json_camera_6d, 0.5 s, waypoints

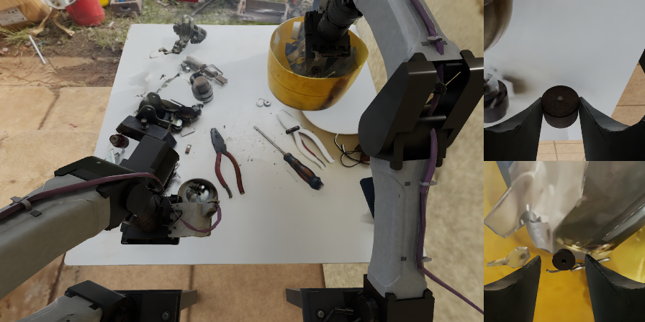R 184 -237 613, -3 7 100, 100 1 3, 46. L -201 140 524, 0 44 90, 1 90 -44, 37. Camera 559, 0 -43 -90
{"right": {"position": [0.184, -0.237, 0.613], "rotation": [0.007, -0.998, 0.066, 0.999, 0.009, 0.032], "gripper": 0.046}, "left": {"position": [-0.201, 0.140, 0.524], "rotation": [1.000, -0.006, 0.007, 0.008, 0.896, -0.445], "gripper": 0.037}}

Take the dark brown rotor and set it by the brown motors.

{"right": {"position": [0.185, -0.238, 0.610], "rotation": [0.010, -0.998, 0.059, 0.999, 0.013, 0.038], "gripper": 0.001}, "left": {"position": [-0.201, 0.140, 0.525], "rotation": [1.000, -0.006, 0.007, 0.009, 0.896, -0.445], "gripper": 0.063}}
